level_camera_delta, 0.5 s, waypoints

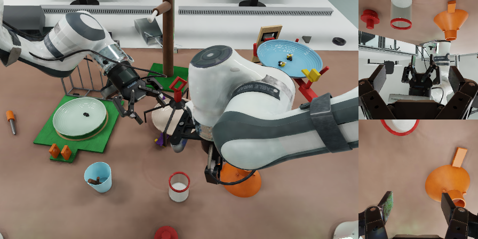R 125 560 301, 19 98 -7, 31 0 95, 64. L -57 508 448, 63 50 -59, 68 0 73, 85. Camera 728, 2 76 65, 100 -3 0

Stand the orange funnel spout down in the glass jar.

R567513570491519478512 L500500500500500500499
